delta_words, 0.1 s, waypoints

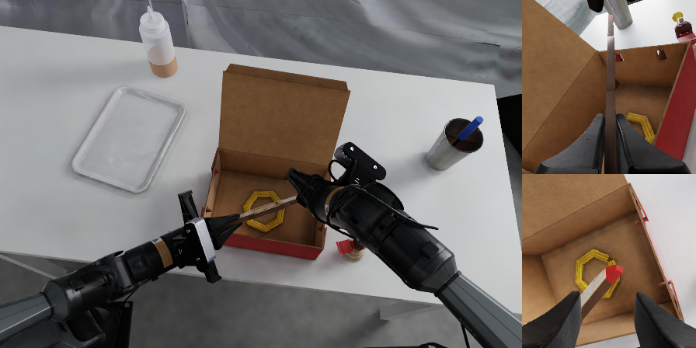R 127 644 247, -12 90 42, 81 33 -48, 38. L -18 691 219, 79 33 51, 32 49 -81, 7. Camera 851, 4 91 41, 100 -5 0

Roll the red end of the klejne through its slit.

R right 2 down 2 tipaway 0 close 1 L left 4 down 7 near 4 tipnear 4 ccw 1 tipright 1 close 7
